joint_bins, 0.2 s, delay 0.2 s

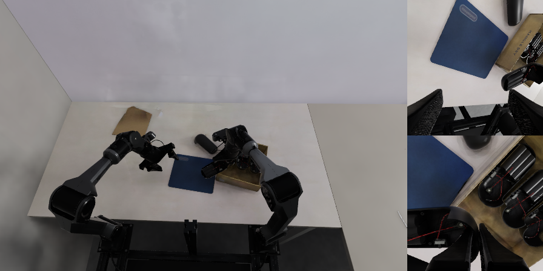R joints 25 98 -73 1 65 -3, 302 -156 141, 5 3 -100, 46 -89 -1, 6. L joints -20 81 -61 -32 59 -30, 251 101 196, 5 -51 -86, 36 -79 50, 80. Camera -166 -36 1053, 54 -1 -84, 2 -100 2

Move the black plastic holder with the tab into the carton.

113 111 146 122 123 164 0 128 128 128 128 128 128 205
